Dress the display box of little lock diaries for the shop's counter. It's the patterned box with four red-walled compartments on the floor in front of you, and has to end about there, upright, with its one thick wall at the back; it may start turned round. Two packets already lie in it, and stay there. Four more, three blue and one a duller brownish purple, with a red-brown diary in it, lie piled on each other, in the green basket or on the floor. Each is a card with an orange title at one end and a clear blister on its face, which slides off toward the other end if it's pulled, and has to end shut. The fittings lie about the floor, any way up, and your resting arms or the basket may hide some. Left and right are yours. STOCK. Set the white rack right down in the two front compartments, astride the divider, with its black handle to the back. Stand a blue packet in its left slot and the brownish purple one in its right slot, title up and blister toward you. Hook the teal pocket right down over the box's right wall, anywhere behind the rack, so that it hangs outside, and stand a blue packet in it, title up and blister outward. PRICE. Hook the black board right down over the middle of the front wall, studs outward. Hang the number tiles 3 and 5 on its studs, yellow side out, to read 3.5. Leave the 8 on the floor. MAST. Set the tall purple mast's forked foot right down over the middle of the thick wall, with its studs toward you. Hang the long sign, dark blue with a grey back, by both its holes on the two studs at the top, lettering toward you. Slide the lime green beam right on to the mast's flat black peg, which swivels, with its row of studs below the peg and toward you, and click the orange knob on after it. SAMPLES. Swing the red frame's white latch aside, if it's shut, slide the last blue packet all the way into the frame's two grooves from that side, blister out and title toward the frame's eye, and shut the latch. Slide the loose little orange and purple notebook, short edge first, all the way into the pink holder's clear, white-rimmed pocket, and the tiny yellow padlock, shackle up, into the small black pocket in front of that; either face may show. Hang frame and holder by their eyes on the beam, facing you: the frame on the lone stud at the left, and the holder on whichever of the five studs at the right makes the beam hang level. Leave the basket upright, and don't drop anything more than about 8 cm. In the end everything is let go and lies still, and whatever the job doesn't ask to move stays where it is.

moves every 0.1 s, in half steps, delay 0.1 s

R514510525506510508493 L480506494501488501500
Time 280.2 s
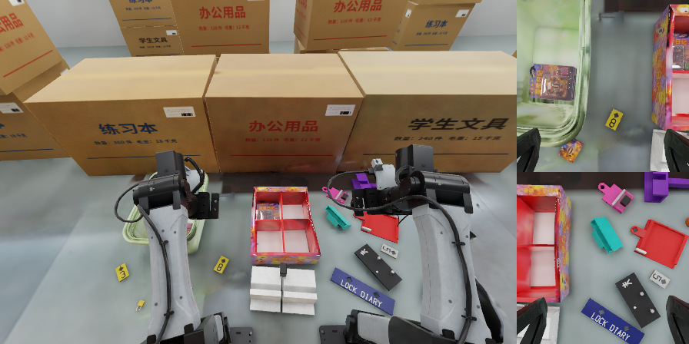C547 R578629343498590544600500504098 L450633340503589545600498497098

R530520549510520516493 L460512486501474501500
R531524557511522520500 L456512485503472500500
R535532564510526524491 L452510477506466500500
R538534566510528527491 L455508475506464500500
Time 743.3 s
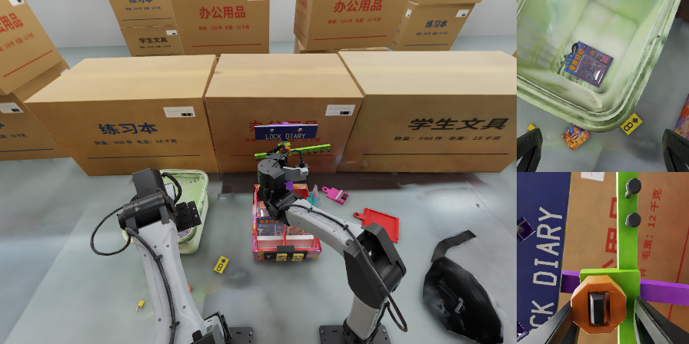C547 R519625389525501597517598494046 L434640330486589543594498535095

R503484463503502503500
R501484462
R500484463
R501484465
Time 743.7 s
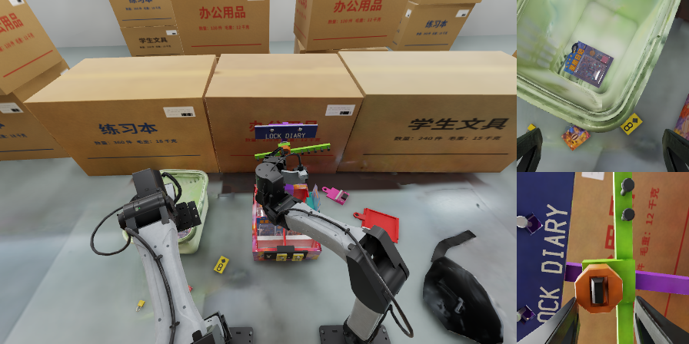C547 R518624386525501597516598494046 L434640330486589543594498535095

R501488465
R503486466
R503486472
R506484477
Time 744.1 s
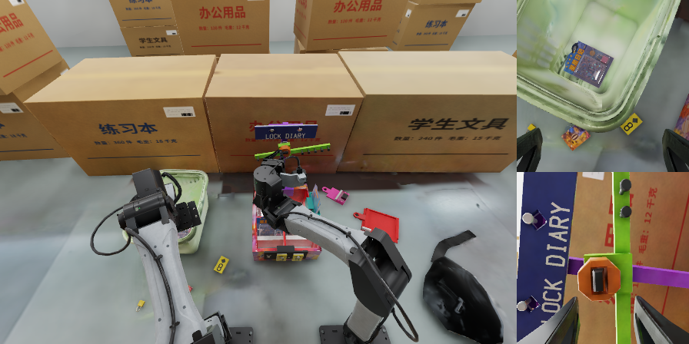C547 R517625384525501597517598494046 L434640330486589543594498535095

R507486482
R507486482
R507486482
R507486482
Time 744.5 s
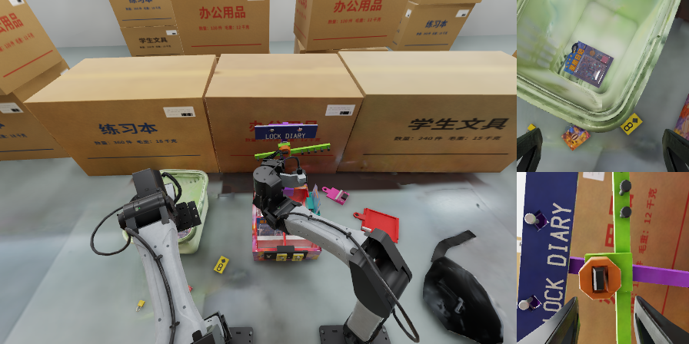C547 R518625383526501597517598494046 L434640330486589543594498535095

R504486484
R503488492
R501496496
hold
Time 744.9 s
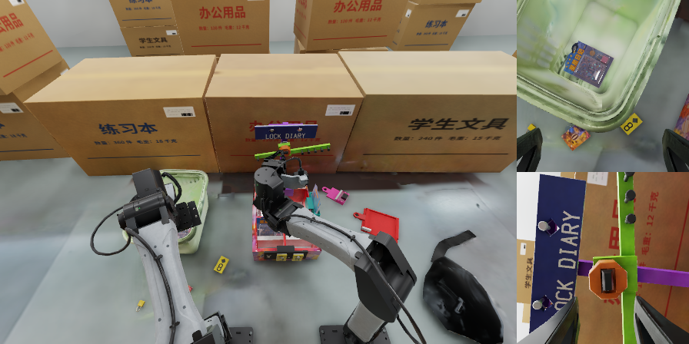C547 R518622381526500596515599496046 L434640330486589543594498535095

hold
hold
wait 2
R516516496493488490500
R533534490484476479500
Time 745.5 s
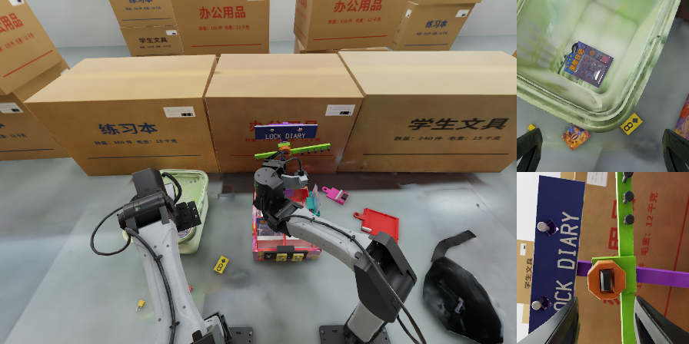C547 R519624381526501597516599495046 L434640330486589543594498535095

R542544486476468470500
R547544490473464465500
R540552491469464463500
R535568490465462459500
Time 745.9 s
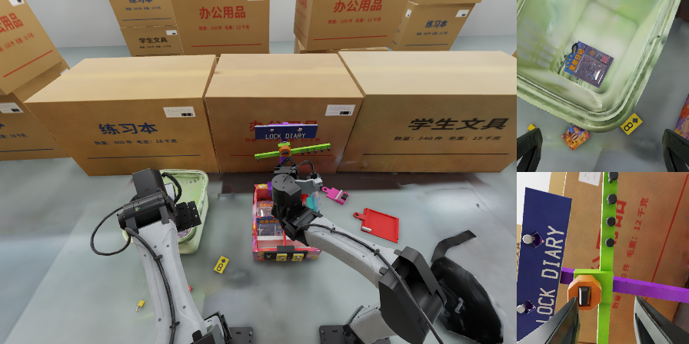C547 R528628377514508599528595489046 L434640330486589543594498535095

R534574489462462456500
R538576487459462456500
R540576486458464455495
R540576483456464456495
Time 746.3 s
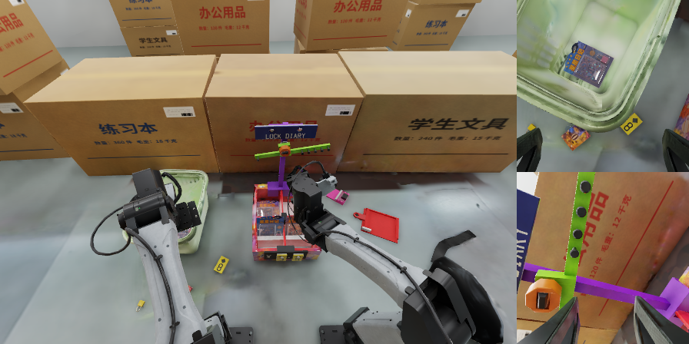C547 R537635375502522597547586480044 L434640330486589543594498535095

R541582479455462455495
R544586476453462456500
R545584474455462458500
R547582473455462460500
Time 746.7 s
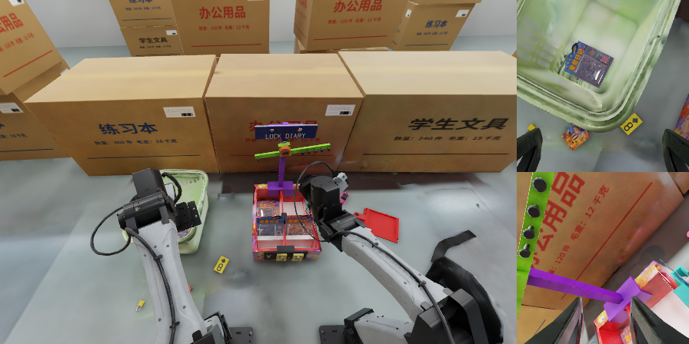C547 R546643373495541591565570472040 L434640330486589543594498535095

R548576474458462460500
R552570476459462462500
R554560477462462462495
R555550482466462463495
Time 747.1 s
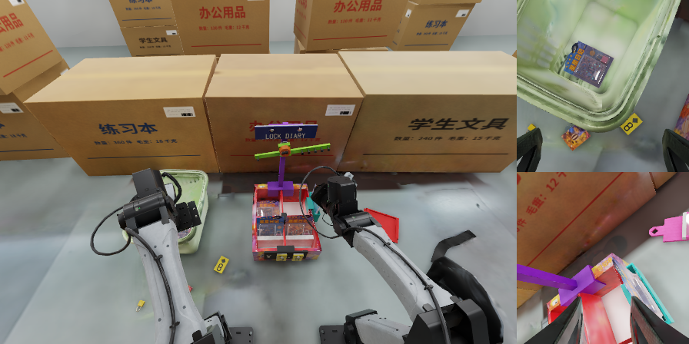C547 R557653370493559580580551469037 L434640330486589543594498535095

R555542487469460463495
R557542491470458465500
R555546493470456465500
R555546493472454466500
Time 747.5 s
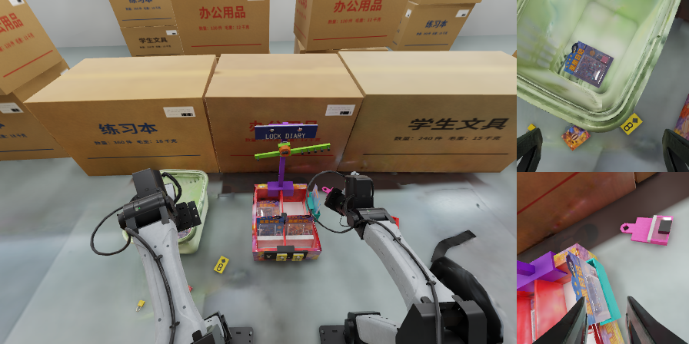C547 R568659369494571570592532476033 L434640330486589543594498535095

R555542493473452468500
R555540493473452468500
R552536493474450469495
R551536494476448470495
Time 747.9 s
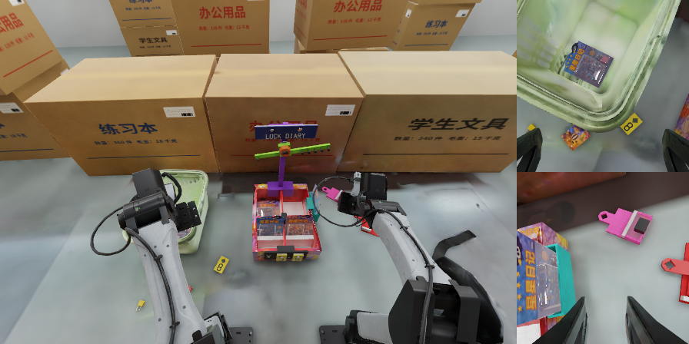C547 R578664369495580559599513491031 L434640330486589543594498535095

R549536493476448473500
R547536493476448473500
R544536493476446476500
R542534491476446476500
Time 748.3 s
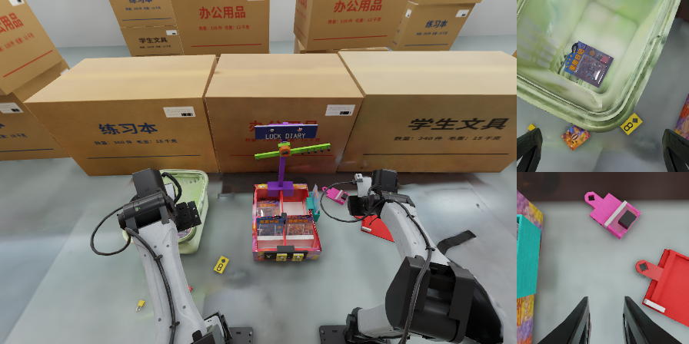C547 R586669369496587549599498512029 L434640330486589543594498535095

R541534490476446479500
R538534487475446480500
R535532487475446483500
R535532484473446484500
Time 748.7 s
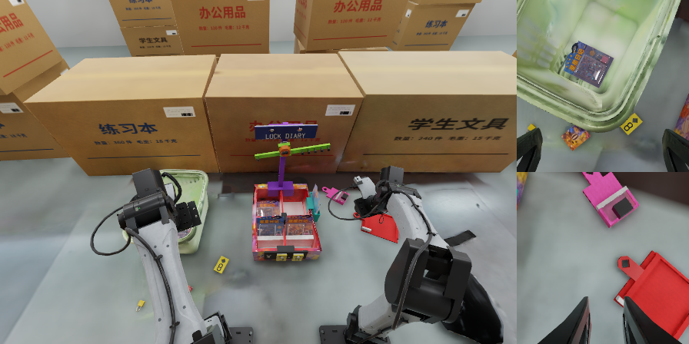C547 R593673369497592539593488536029 L434640330486589543594498535095

R532534482472446486500
R531534480470446484500
R530536476469446486500
R528536475466448486500
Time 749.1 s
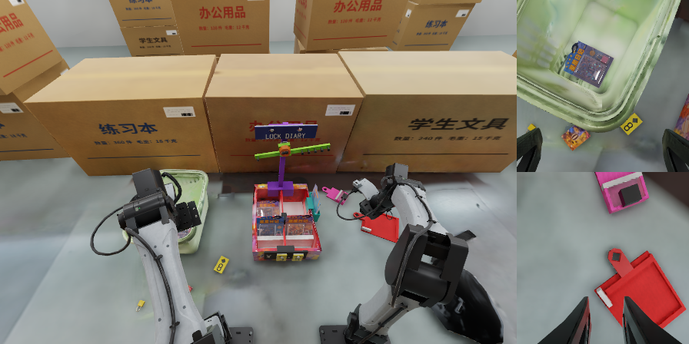C547 R597676369498596529579484559029 L434640330486589543594498535095

R527536473465450487500
R523534472465452490500
R517530472469464494500
R511528472470466496500
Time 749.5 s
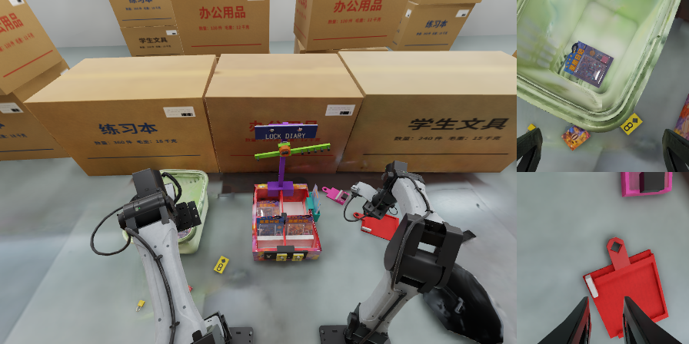C547 R600679369501598518562485577029 L434640330486589543594498535095

R508530472469464497500
R506528475472470497500
R501530476470470499500
R497532475467470499500
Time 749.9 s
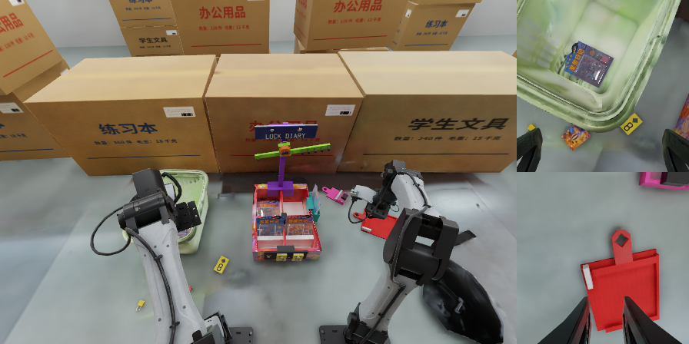C547 R602681367504599510550489586029 L434640330486589543594498535095

R497530477469472500500
R491526477473480501500
R490520476479488504500
R493514479483492506500
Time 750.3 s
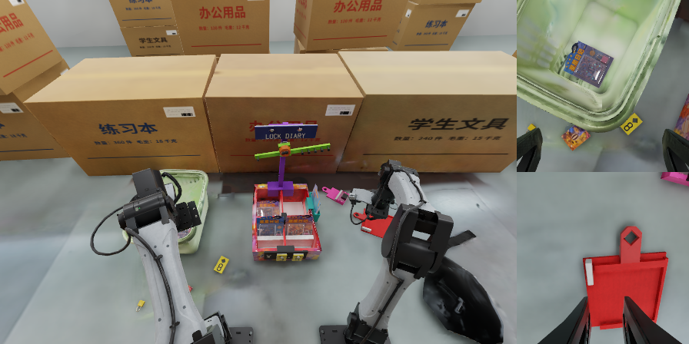C547 R602684367506600504541494591029 L434640330486589543594498535095

R493514482486496506500
R494514483486496506500
R493514484487498507500
R496510487492500506500
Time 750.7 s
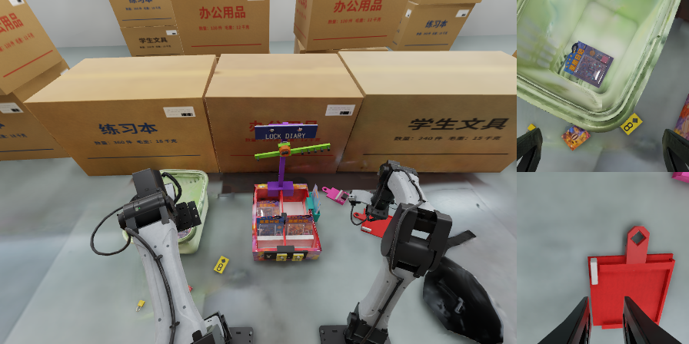C547 R602685365505600500539498592029 L434640330486589543594498535095

R497504492
R499500496
hold
hold
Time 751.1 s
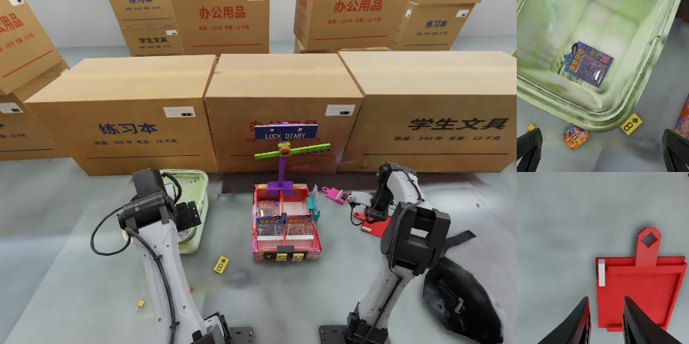C547 R601686364504600497539501592029 L434640330486589543594498535095

hold
hold
hold
hold
hold
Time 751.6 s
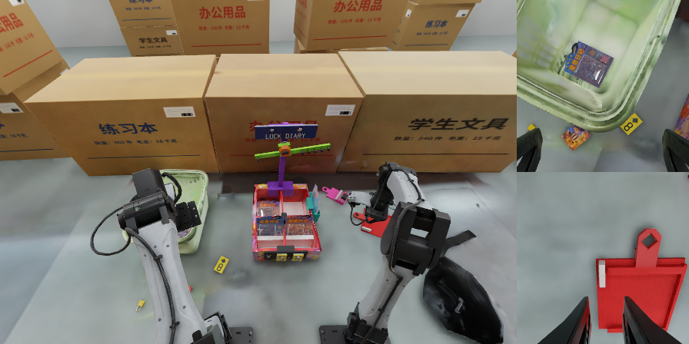C547 R601685364504600497539501592028 L434640330486589543594498535095

R500524506503500500500
R501544507504500499500
R501548507
R503548506504500499493
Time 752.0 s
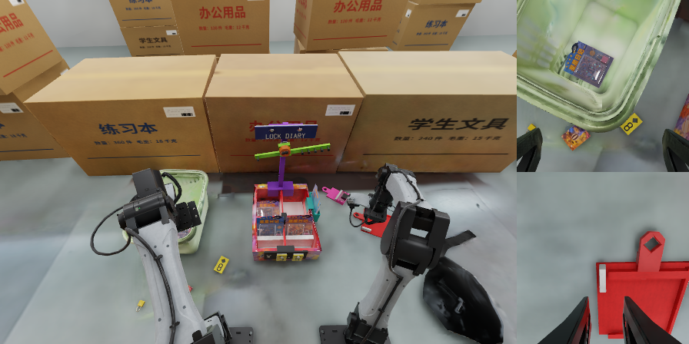C547 R600690364503600497539502592028 L434640330486589543594498535095

R506542508504500499493
R503542503
R503538503
R503530503
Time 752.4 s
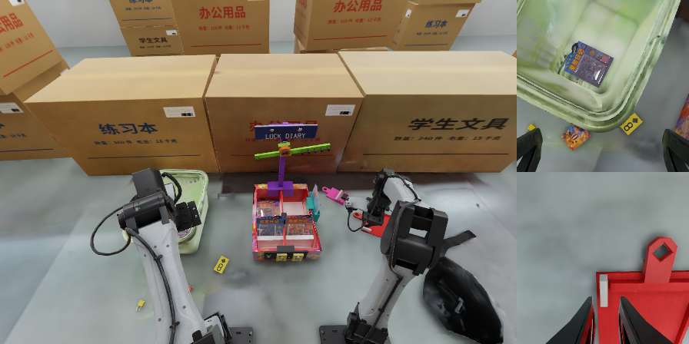C547 R600694364503600498539500592022 L434640330486589543594498535095

R503528503
R501528501
R501532499
R501534499499500501500
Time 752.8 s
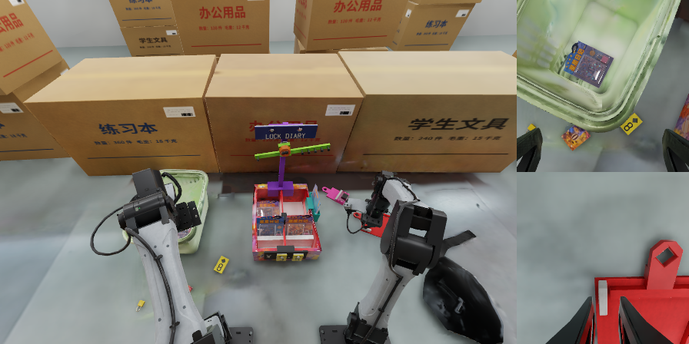C547 R600697364504600499539499592022 L434640330486589543594498535095

R501530499
R500524500
R501518499
R501514499
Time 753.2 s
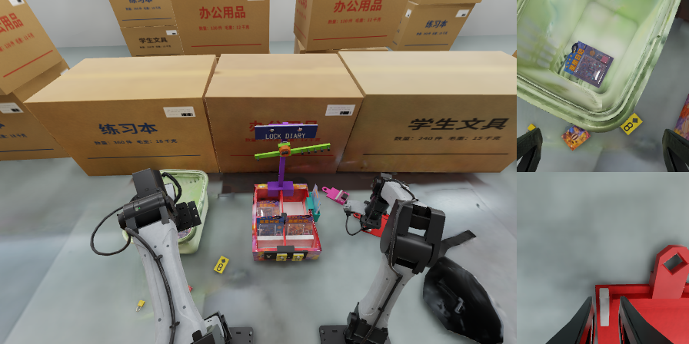C547 R600699364503600499539500592022 L434640330486589543594498535095

R501514499
R503514497
R503514497
R501512496
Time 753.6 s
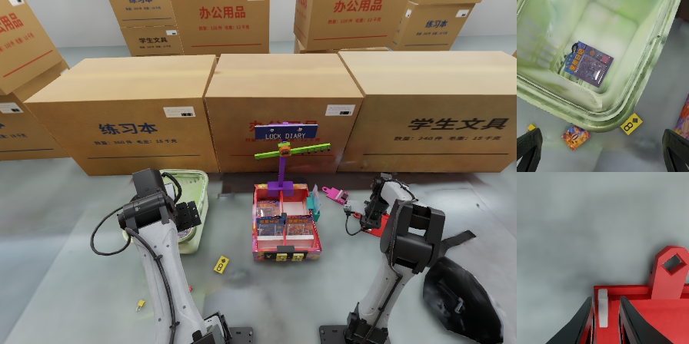C547 R600699364503600499539500592022 L434640330486589543594498535095

R501508499
hold
hold
hold
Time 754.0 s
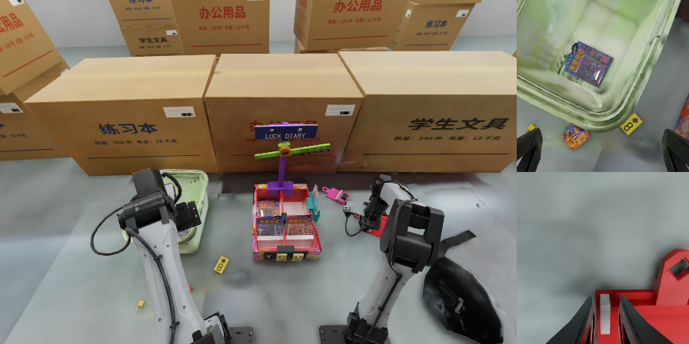C547 R600701364503600499539500592022 L434640330486589543594498535095

hold
R501498499499500499484
R501498499499500499484
R501498499499500499494
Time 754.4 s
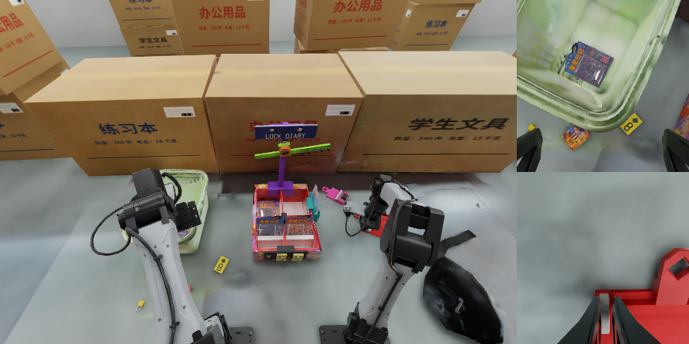C547 R600701364503600499539500592007 L434640330486589543594498535095

hold
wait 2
R500498500499530501500
R500498500499560501500
R501498499499586501500
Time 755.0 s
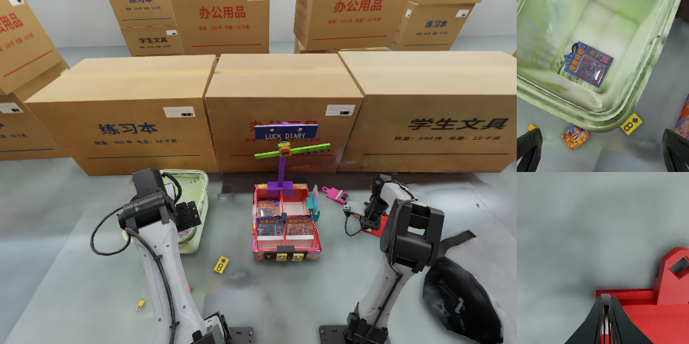C547 R600701364503600498547500588007 L434640330486589543594498535095

R500498500499600501500
R501498499499606501500
R501498499499610501500
R501498499499612501500
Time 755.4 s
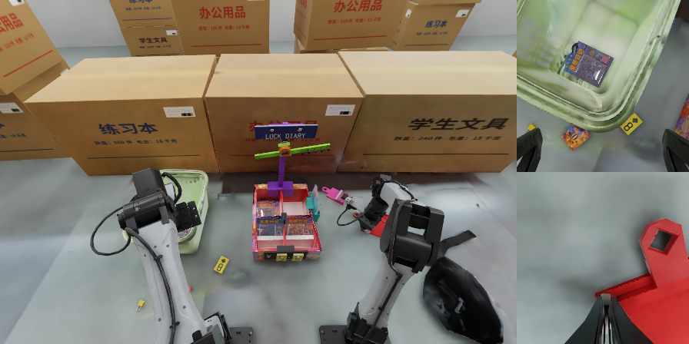C547 R602701364501600497582501558007 L434640330486589543594498535095

R500498500499612501500
R500498500499612501500
R500498500499614501500
R500500500499614501500
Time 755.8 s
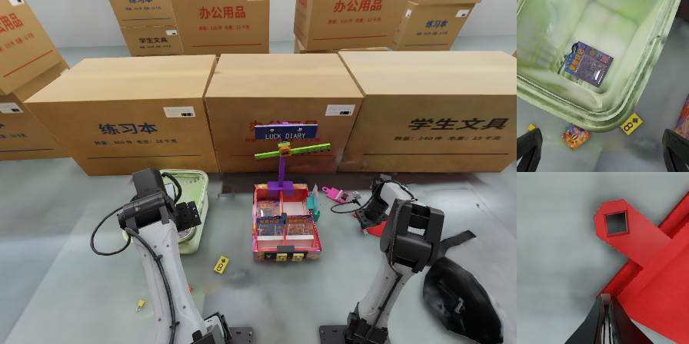C547 R603701364500600496600501510007 L434640330486589543594498535095

R499500499499614501500
R499500499499612501500
R499500499499612501500
R497500500499582501500
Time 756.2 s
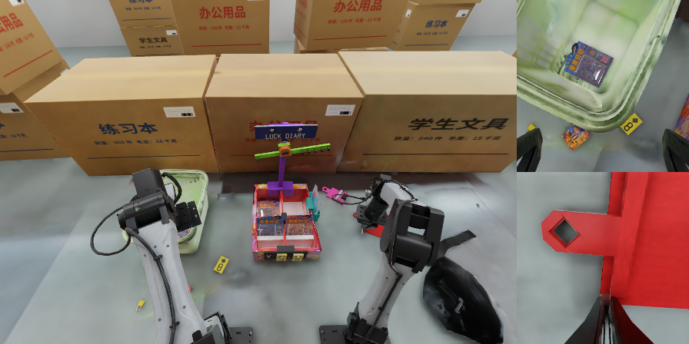C547 R604701363498600497591501458007 L434640330486589543594498535095

R497500500499554501500
R497500500499530501500
R497498500499516501500
R497498500499510501500
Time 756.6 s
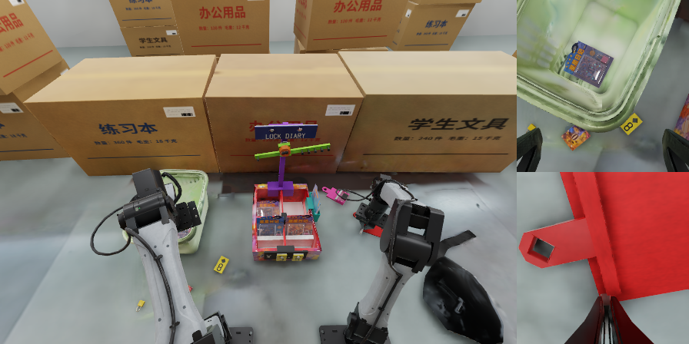C547 R605701363497600497581501441007 L434640330486589543594498535095

R496498493497506503515
R493500487494504503515
R494482489494502503510
R497464494
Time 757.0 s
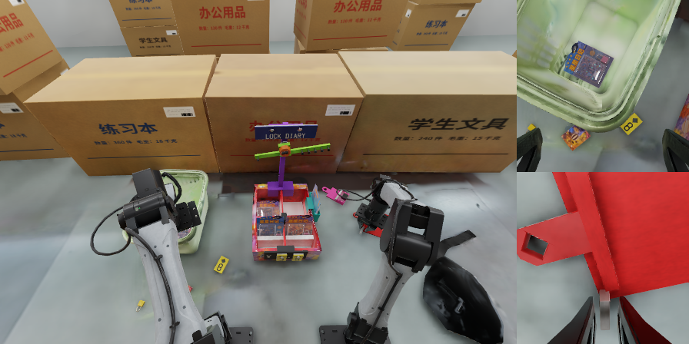C547 R604701361496600494579500438021 L434640330486589543594498535095

R500450503
R501442507504498499500
R501442507507498499500
R501442507508498497500
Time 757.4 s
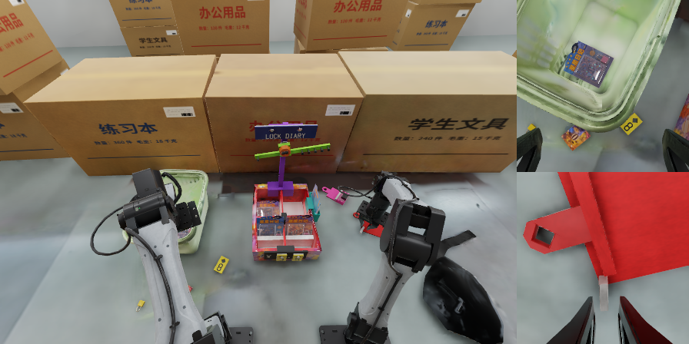C547 R604696361495600492579499438021 L434640330486589543594498535095

R503446508510498496500
R504450513511498497500
R504456510511498497500
R504460510513498496500
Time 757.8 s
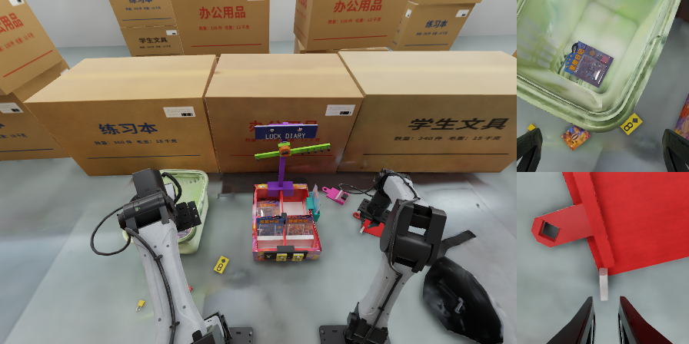C547 R604693362494600492579500438021 L434640330486589543594498535095

R504464510511498494500
R504464510511498494500
R504464510511498494500
R504464510511498494500
R504468510510498496500
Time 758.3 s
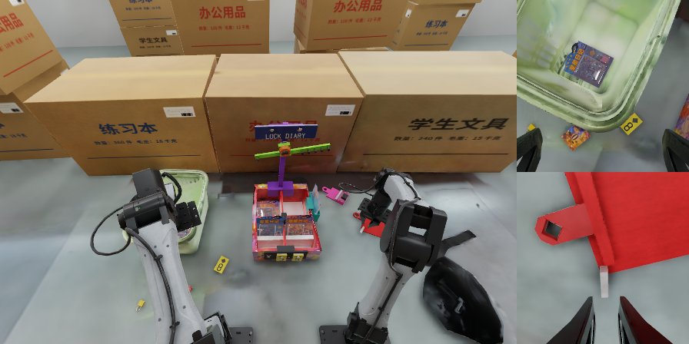C547 R604691362495600494579500438021 L434640330486589543594498535095

R504480507508498497500
R501494504
hold
R500506500
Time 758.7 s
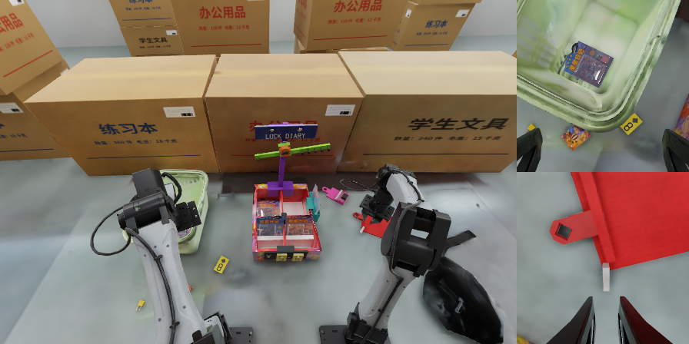C547 R604687363496600497579501438021 L434640330486589543594498535095

R501506501
R500506500
R500506500
R501506499
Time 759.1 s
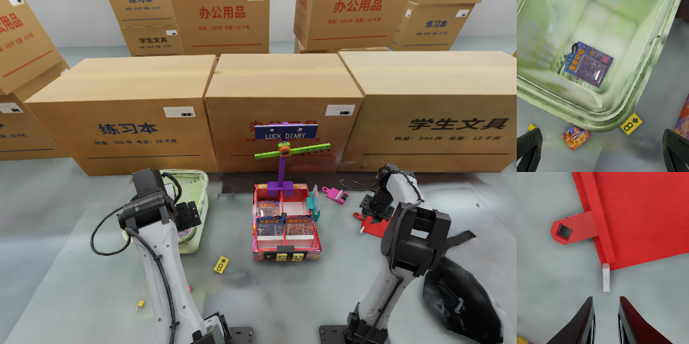C547 R604687363496600498579502439021 L434640330486589543594498535095

R500506497
R500504497
hold
hold
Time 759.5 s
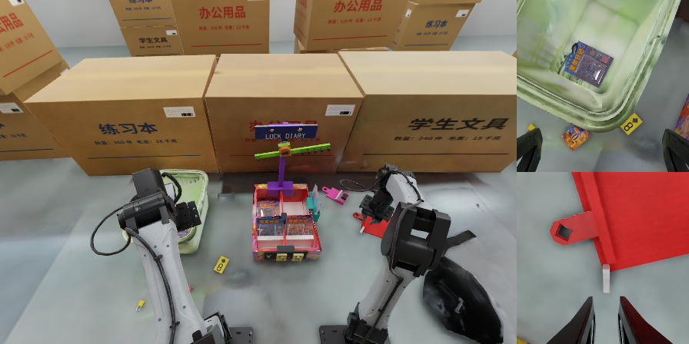C547 R604688363496600498579502439021 L434640330486589543594498535095

hold
R501502501496484499500
R503502503493468496500
R504502507492456494509
R504504510492448494509
R503508511490444493509
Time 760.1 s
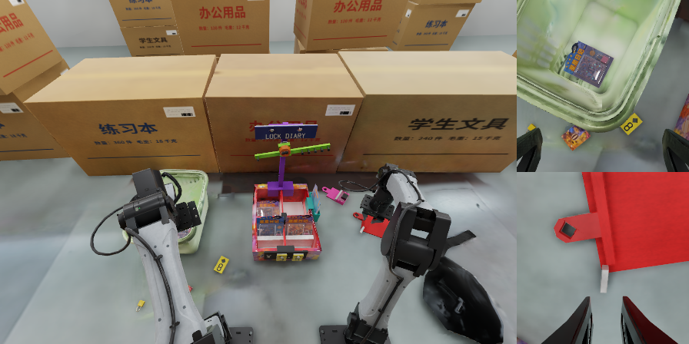C547 R605687364498600498588500452030 L434640330486589543594498535095

R501512510489442494505
R500510511487440496508
R499510513487440496505
R497510511487440496507
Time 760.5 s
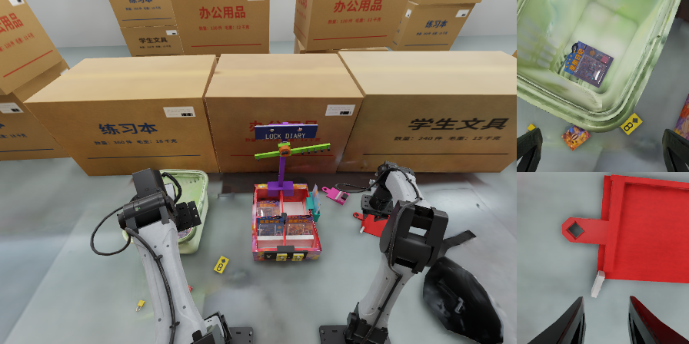C547 R606687367502600495597497477039 L434640330486589543594498535095

R496510510487438496505
R494510511487438496508
R496510513487438496506
R496510513486440497506
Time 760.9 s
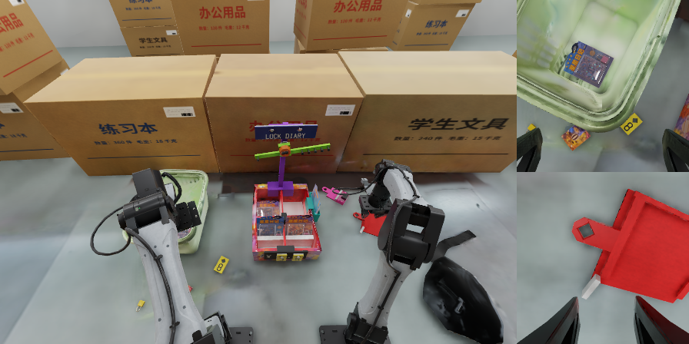C547 R605687369506600494600495505048 L434640330486589543594498535095

R496512513484440496500
R494512511484440496500
R493512510483440497500
R494510511484440499500
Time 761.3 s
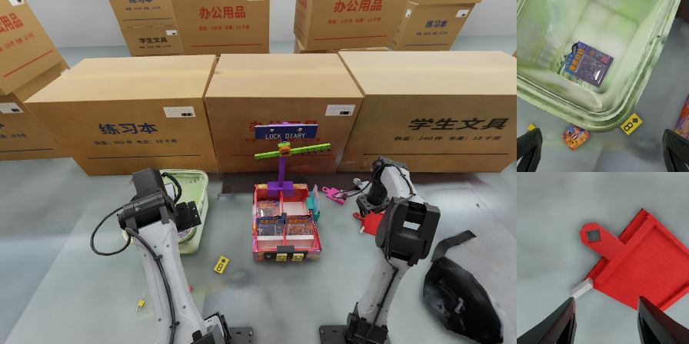C547 R605687371510599493594493533051 L434640330486589543594498535095

R494510511484440499500
R496512510484440499500
R493512510483438497500
R492514511482438499500
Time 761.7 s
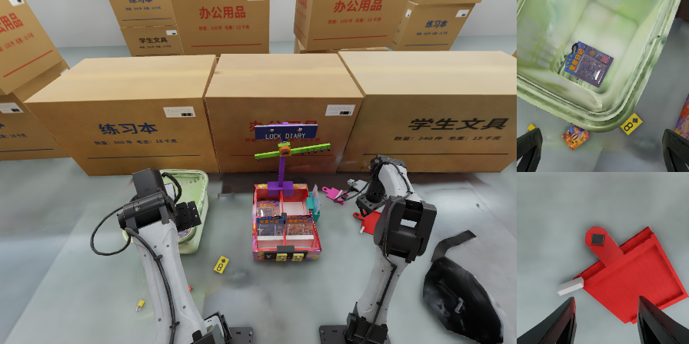C547 R605687374513599493582493557051 L434640330486589543594498535095

R492512511482438499500
R493514510482440499500
R494514508482440499500
R494514508482440499500
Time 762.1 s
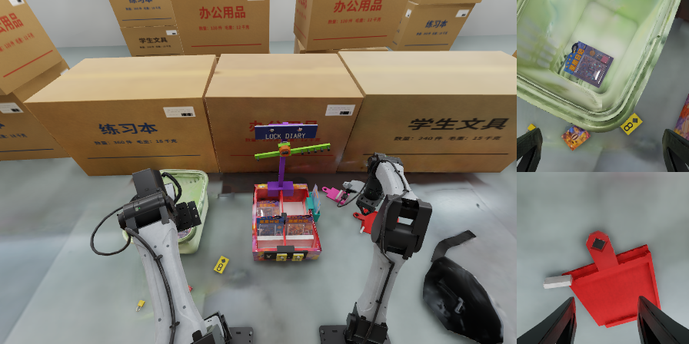C547 R604687377517598493562495578051 L434640330486589543594498535095

R492514511483442500500
R490514507484454501500
R490514501487470501500
R492514497487482501500
